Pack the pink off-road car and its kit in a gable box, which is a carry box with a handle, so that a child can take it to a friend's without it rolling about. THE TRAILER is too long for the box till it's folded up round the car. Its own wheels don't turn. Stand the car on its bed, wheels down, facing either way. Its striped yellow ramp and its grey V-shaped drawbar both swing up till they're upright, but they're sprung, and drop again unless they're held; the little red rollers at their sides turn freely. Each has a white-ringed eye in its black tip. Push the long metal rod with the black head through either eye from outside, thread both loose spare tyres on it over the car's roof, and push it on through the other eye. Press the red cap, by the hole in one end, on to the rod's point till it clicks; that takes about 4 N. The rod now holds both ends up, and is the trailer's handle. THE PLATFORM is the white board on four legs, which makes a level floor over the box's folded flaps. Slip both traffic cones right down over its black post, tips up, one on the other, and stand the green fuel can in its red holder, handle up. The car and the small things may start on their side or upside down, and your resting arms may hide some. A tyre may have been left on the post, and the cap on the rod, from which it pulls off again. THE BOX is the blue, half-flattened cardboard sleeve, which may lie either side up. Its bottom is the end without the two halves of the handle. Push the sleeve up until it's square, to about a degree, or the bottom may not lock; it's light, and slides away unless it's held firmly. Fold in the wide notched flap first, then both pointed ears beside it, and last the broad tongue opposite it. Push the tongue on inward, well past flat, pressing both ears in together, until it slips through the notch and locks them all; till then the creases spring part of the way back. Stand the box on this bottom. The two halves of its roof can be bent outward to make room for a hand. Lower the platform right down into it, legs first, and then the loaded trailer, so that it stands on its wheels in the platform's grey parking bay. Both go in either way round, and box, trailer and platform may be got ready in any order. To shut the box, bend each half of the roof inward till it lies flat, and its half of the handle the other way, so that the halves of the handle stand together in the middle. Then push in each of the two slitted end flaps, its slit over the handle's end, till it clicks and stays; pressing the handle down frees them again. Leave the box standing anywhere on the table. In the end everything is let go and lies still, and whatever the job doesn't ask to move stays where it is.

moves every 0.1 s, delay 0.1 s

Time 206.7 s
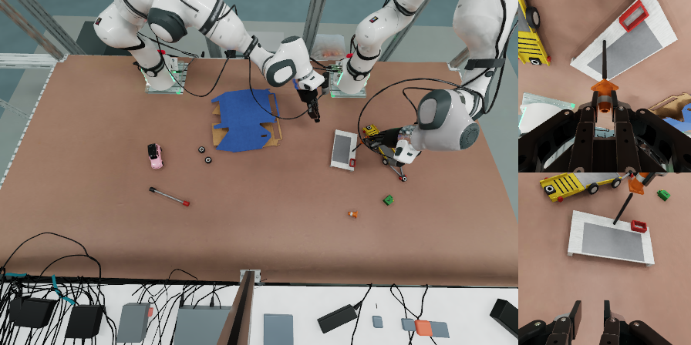C572 R571705382548579461472472408029e432614428 L618697353474587542415500448020e636570424

R537511485502517481500
R536510487502516482500
R533510489502514484500
R530510492501511486500
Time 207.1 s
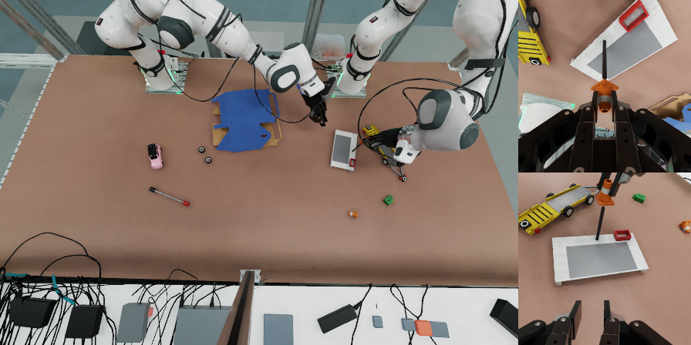C572 R577705377553573457452484414029e436621429 L618697353474587542415500448019e636570424

R524509496499506490500
R521509498498505492500
R519509499498505492500
R518508499499505492500
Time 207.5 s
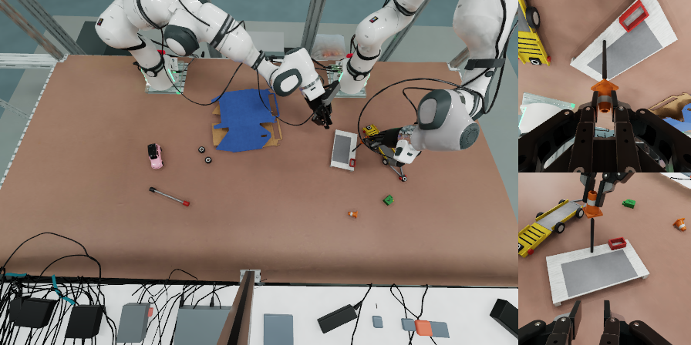C572 R583705374556569454441494419029e438629430 L618697353474587542415500448019e636570424

R518509500499505492500
R518509500499504492500
R517510500499504493500
R514510503498502495500
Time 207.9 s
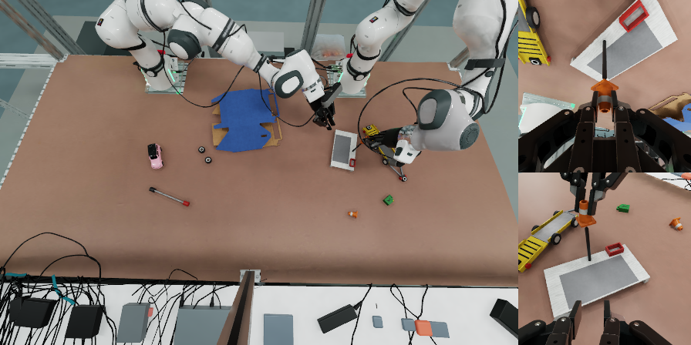C572 R585705372558566452436501423029e439634430 L618697353474587542415500448019e636570424

R512510505497501497500
R509510506497500498500
R508509507497500499500
R507509507497499499500
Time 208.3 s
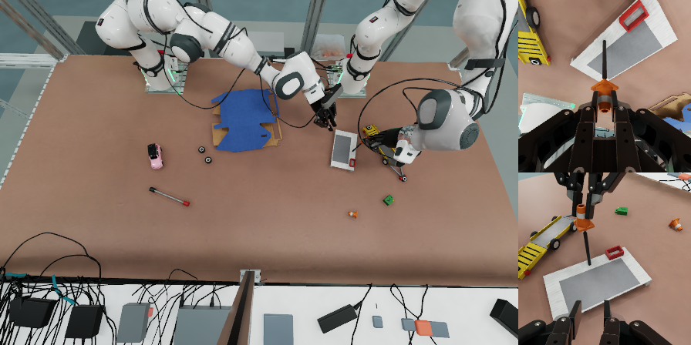C572 R587705371559564451435503424029e440637430 L618697353474587542415500448019e636570424

R507509507497499500500
R506508506
R505504503
R503500499
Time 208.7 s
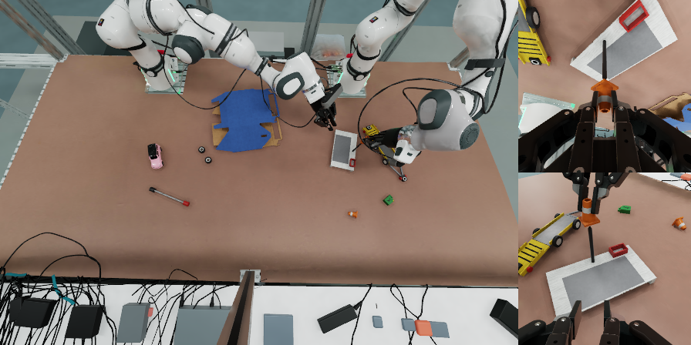C572 R588708373560564451435502424029e440640431 L618697353474587542415500448019e636570424

R501497497
R499496496
R498498497
R498500498
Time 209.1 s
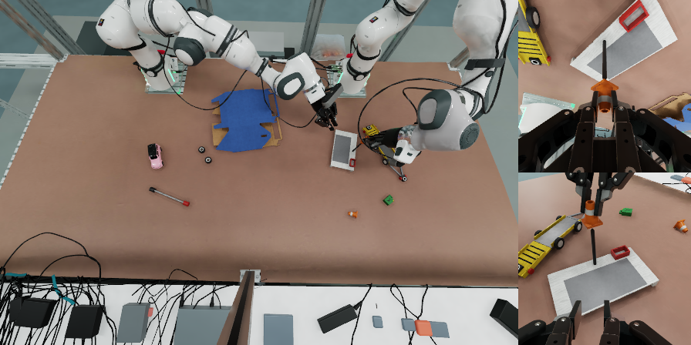C572 R589707373560562450436502424029e441642432 L618697353474587542415500448019e636570424

R498501499
R498501499
R498501499
R498500500
hold
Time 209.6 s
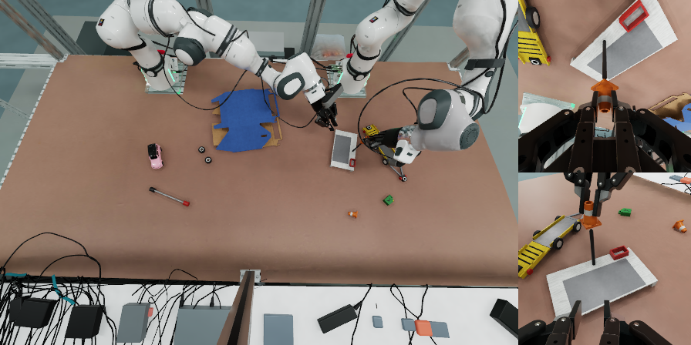C572 R589708373560562450435501424029e441642432 L618697353474587542415500448019e636571424

hold
L501502500500502500490
L501504500500504499490
L501505500500505499490
L502507500499507499490
L503514499499506498490
L505521499499505498490
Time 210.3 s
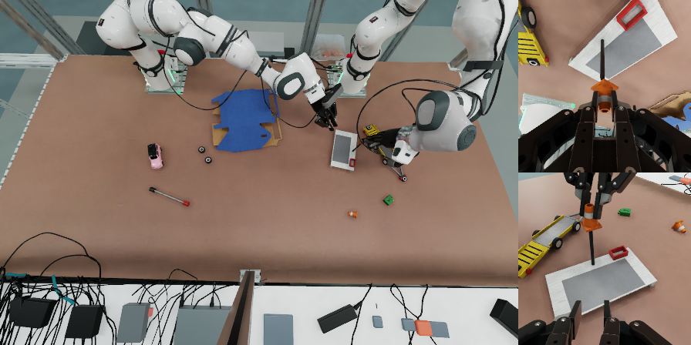C572 R589708372560562450435501424029e441642432 L617698353474586543414499450019e636571422

L507527499499504497490
L508531499499504497490
L508534500499504497490
L508535501499503497490
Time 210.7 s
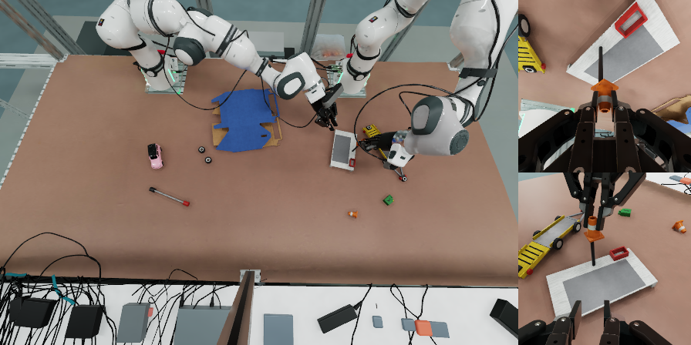C572 R589707373560562450435501424029e441641432 L616704353474586543413499451019e638573419

L507541502499503496490
L507547502499503496490
L506539503499503496490
L506534503499503496490
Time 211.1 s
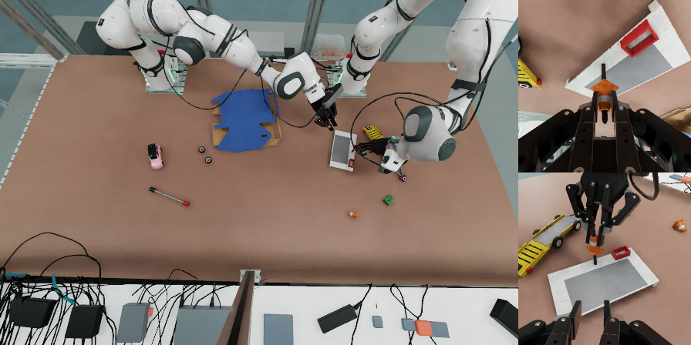C572 R588707373560563450435501424029e441641432 L617715352474586544413498451019e641577413

L506528503499502496490
L507518502499502495490
L507510501499502495490
L507505501498502495514
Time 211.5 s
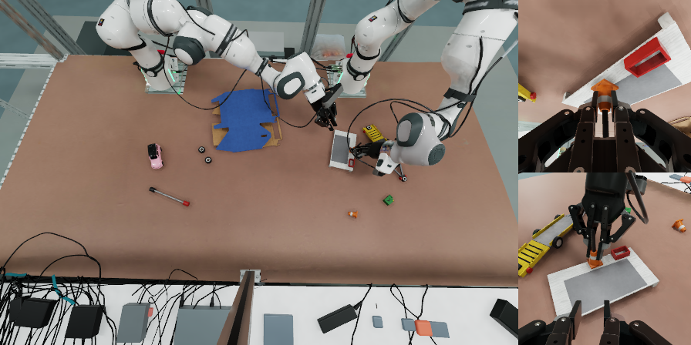C572 R588707373560563450435501424029e441641432 L616723353473586544413498451019e643581409

L507502500498502495500
L507502500498502495500
L506501500498502495493
L505501501499502496487
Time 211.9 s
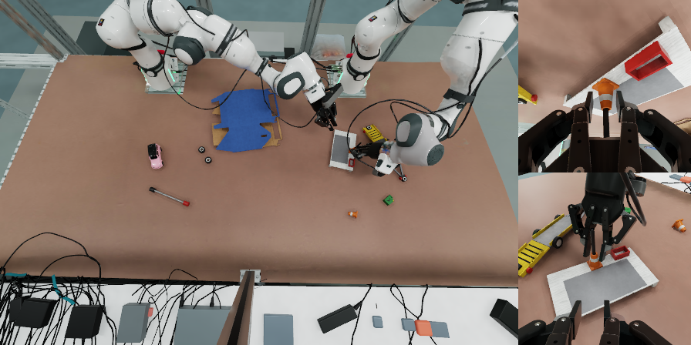C572 R588707373560563450435501424029e441641432 L617724353474586544412498452033e644581408

L503500502499501497488
L502499502
L501499503
L501499503
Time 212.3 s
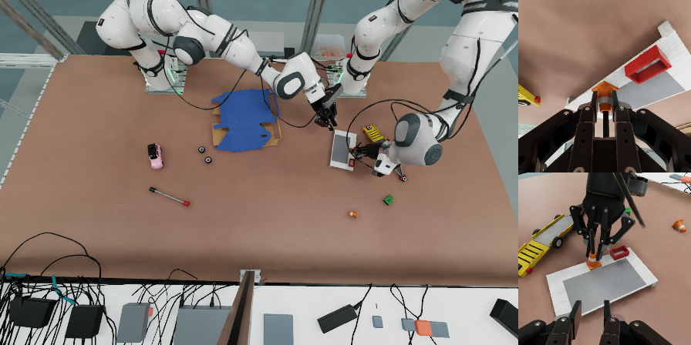C572 R588707373560563450435501424029e441641432 L618724352477587544412500453021e643581408

L501498503
L501498503
L501498502
L501498501
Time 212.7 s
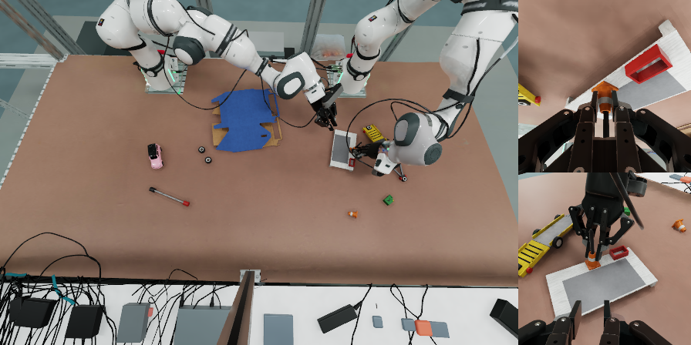C572 R588707373560563450435501424029e441641432 L618724353478587544412501453021e643581408

L501499500500500500520
L500499500500500500520
L500500500500500500518
hold
